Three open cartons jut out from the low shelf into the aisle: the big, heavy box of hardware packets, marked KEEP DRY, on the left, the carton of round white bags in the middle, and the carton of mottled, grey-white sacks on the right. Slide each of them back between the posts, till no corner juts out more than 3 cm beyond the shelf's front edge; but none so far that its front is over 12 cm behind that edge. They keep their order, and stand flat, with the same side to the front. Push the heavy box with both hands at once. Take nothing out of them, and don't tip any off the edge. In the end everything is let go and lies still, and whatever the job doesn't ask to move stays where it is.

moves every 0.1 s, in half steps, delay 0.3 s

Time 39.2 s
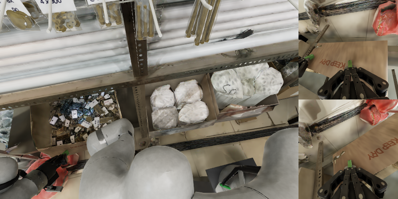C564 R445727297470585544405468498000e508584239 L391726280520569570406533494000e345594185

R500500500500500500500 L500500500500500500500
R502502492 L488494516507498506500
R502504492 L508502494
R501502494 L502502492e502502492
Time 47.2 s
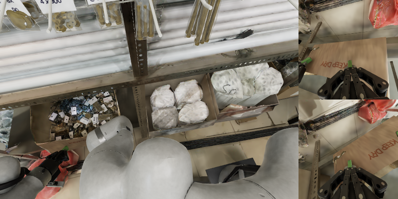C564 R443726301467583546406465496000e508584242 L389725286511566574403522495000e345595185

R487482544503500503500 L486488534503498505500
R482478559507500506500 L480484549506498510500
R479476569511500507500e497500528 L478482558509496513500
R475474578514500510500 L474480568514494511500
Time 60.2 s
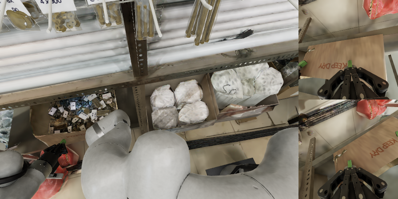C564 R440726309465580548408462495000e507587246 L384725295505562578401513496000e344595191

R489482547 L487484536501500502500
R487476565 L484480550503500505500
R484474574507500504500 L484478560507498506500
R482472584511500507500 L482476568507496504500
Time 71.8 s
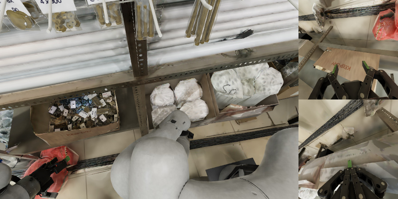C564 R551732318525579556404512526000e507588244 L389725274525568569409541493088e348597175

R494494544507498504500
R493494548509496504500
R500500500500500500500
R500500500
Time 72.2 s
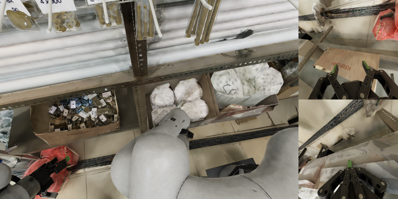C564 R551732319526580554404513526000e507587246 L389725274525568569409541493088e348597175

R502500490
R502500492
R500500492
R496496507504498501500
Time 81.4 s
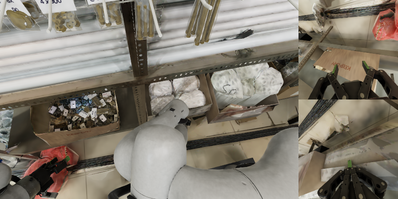C564 R548732339522575563404506526000e507593252 L389725274525568569409541493088e348597175

R489492553510496502500
R490492551510496502500
R488492551510496502500
R489494545507496504500
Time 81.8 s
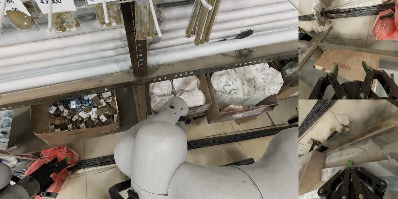C564 R548732341522575562404506527000e507593254 L389725274525568569409541493088e348597175

R489494538505498503500e502500519
R493498519
R497504505506496501500
R497504505506496501500
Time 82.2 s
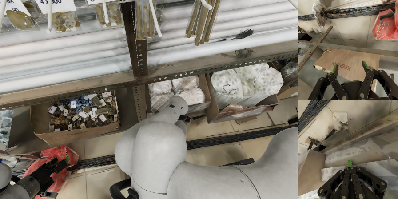C564 R548732343522574564404505526000e507594254 L389725274525568569409541493088e348597175

R497502505
R497500505
R497498505
R497498505
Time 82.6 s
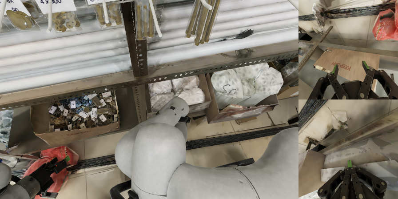C564 R548732344520572566403504525000e507595253 L389725274525568569409541493088e348597175

R497498505
R497498505
R497498505
R499498506
R499498506
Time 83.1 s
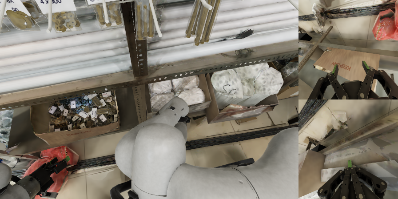C564 R548732344520573566403504525000e507595253 L389725274525568569409541493088e348597175

R497498505
R497498505
R499498506
R488488483507500506500
R479476458512502509500
R461436431524500518500
R456404418534502522500
R452364433541502526500
R452346452541504528500
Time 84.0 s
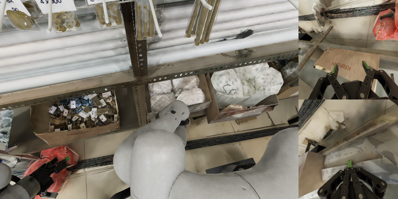C564 R544729340517570570404497527000e508593245 L389725274525568569409541493088e348597175

R457338473535506527500e576414372
R465338483527508525500e576396413
R470336487525512526500
R470336480522514528500
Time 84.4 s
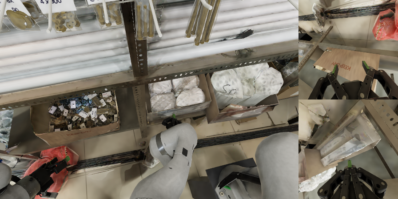C564 R533702328506550586407470523000e518582209 L389725274525568569409541493088e348597175

R475338459520522529500
R481340448515532532500
R506358433505550530500
R522374423499560529500e650364569
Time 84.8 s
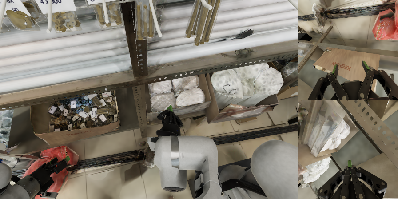C564 R524669326505535594419447524000e536558199 L389725274525568569409541493088e348597175

R544388426492570523500e628412559
R548388435492572523500
R563392433485574527500
R570396422480570532500
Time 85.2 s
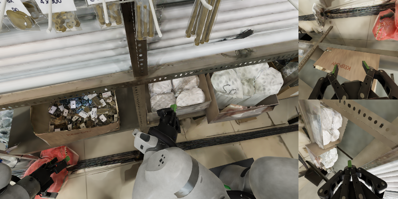C564 R526640314533535588448429548000e564527208 L389725274525568569409541493088e348597175

R581402400478562540500
R588410389479558546500
R592432380479550555500
R593450378480546559500
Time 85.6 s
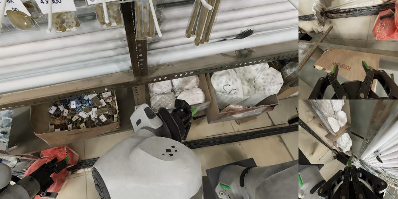C564 R539618299563554556497430571000e587524207 L389725274525568569409541493088e348597175

R580476388483542564500
R571490400486542567500
R550494444488544567500
R540490477489544565500
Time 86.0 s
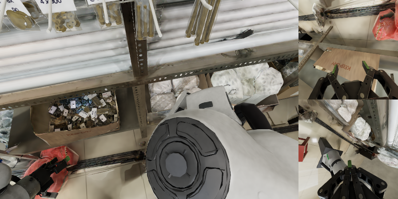C564 R557604275549584523550451571000e618545191 L389725274525568569409541493088e348597175

R537468517486550558500e486580466
R545450535481556553500e451522464
R536448546470558546500
R524462545463558543500
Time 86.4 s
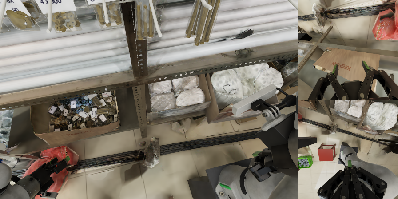C564 R567600265508600506586490550000e633576182 L389725274525568569409541493088e348597175

R516480553460556540500
R517486558461556542500e432402509
R522496565459554544500e448398527
R523504577459552544500
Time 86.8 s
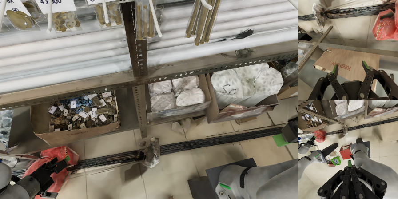C564 R573592274473596489596528507000e622571177 L389725274525568569409541493088e348597175

R522520598459552544500
R521528610461552544500
R530548614463554545500
R541560615465554545500
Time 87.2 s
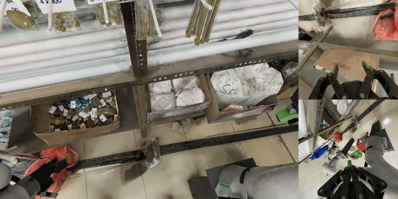C564 R578591288438576482575551458000e612550184 L389725274525568569409541493088e348597175

R553576605471558543500
R559582596474562539500
R568588578480568534500
R573592567482570531500
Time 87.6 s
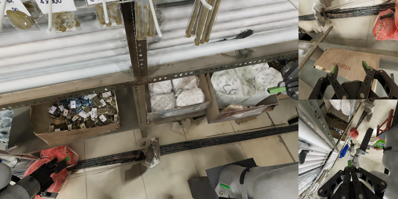C564 R586602311412547498531553421000e616531203 L389725274525568569409541493088e348597175

R576592559486572525500
R581590556487574521500
R589592550484576515500e535512517
R594596545483576512500e546524505
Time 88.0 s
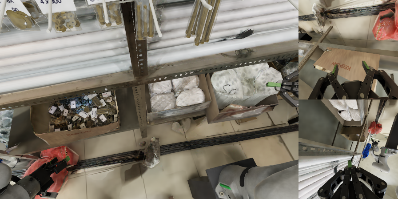C564 R603620327412528539474541413000e621525217 L389725274525568569409541493088e348597175

R595610523479572509500
R596622502477568509500
R587632473472558506500
R580634457470550503500
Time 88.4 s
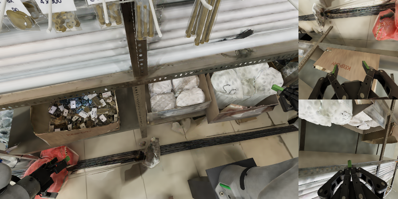C564 R625639336444527578426526438000e628529218 L389725274525568569409541493088e348597175

R564640454464538504500
R553646457462530503500
R531658474458514504500e597626517
R521664489458506504500e600630555
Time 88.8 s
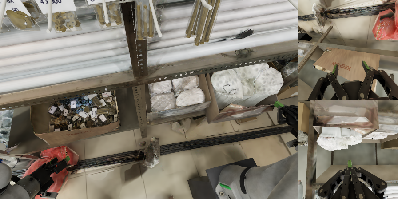C564 R644666329478544587406513470000e642543214 L389725274525568569409541493088e348597175

R504670499456494502500
R500672500455486498500
R494642517461480493500
R482620533467480492500
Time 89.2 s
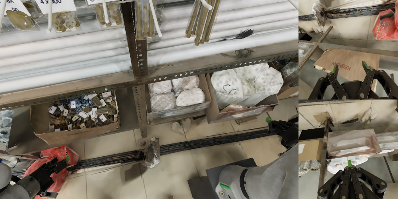C564 R651699322485567572403503477000e658564221 L389725274525568569409541493088e348597175

R482580533479488493500
R490550533487494495500
R493516519
R495504503
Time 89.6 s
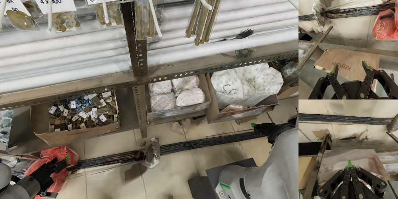C564 R649726325482585550406500465000e667573255 L389725274525568569409541493088e348597175

R493500496
R492500500
R488500505
R488500505
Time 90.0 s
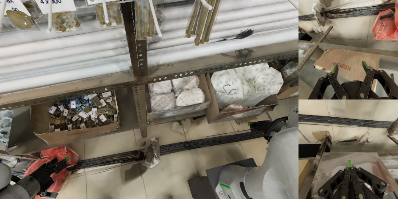C564 R649731328483587546407501463000e666575267 L389725274525568569409541493088e348597175

R493500503
hold
hold
hold
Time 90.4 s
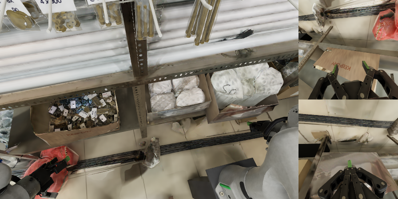C564 R648731328482587547407501463000e666575267 L389725274525568569409541493088e348597175

R496500507
R494500515
R494500523500500498500
R496502524
R499502520
R500502518499500496500
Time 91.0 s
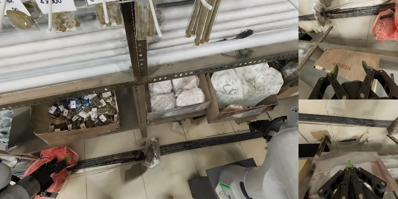C564 R647730330482587547407500463000e666575268 L389725274525568569409541493088e348597175

R500502518
R497502522e496504518
R497500522e500510508
R502502517
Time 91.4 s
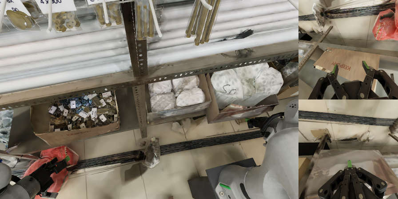C564 R647731334483587547407502464000e664575273 L389725274525568569409541493088e348597175

R501502513
R498498516
R498498516
R498498518
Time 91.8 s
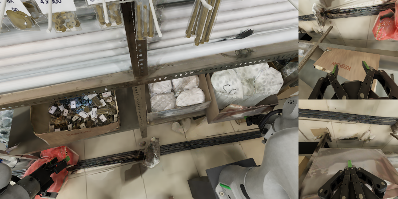C564 R646731338484587546407502464000e663575276 L389725274525568569409541493088e348597175

R498496524
R498496533503500497500
R497496536
R496496542505500497500e497506514
